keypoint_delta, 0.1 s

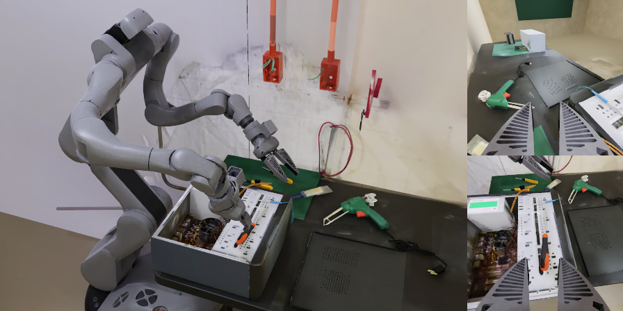R 15 1073 1206, 23 87 43, 89 0 -47, 58. L 205 1135 1533, 60 52 -60, -71 2 -70, 49. Camera 1325, 0 56 83, 100 0 0

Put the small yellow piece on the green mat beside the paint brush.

R500500500496500502504500498 L508554523508499502509499514
